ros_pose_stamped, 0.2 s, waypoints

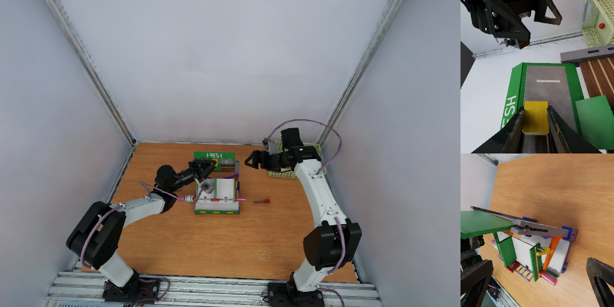R 406 -150 270, 33 65 -68, 26 -76 -60, 91. L 398 16 279, 49 -86 13, 26 0 -96, 20. Camera -51 -64 895, 63 2 -77, 3 -100 0
right_pose: {position: {x: 0.4058, y: -0.1499, z: 0.2703}, orientation: {x: -0.915, y: -0.068, z: -0.203, w: 0.342}}
right_gripper: {position: 0.0914}
left_pose: {position: {x: 0.3984, y: 0.0164, z: 0.2787}, orientation: {x: -0.092, y: 0.652, z: -0.701, w: 0.275}}
left_gripper: {position: 0.0198}

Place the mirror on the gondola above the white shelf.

right_pose: {position: {x: 0.4029, y: -0.1477, z: 0.2813}, orientation: {x: -0.908, y: -0.088, z: -0.205, w: 0.355}}
right_gripper: {position: 0.0924}
left_pose: {position: {x: 0.3893, y: 0.0133, z: 0.2718}, orientation: {x: -0.029, y: 0.628, z: -0.703, w: 0.333}}
left_gripper: {position: 0.0002}
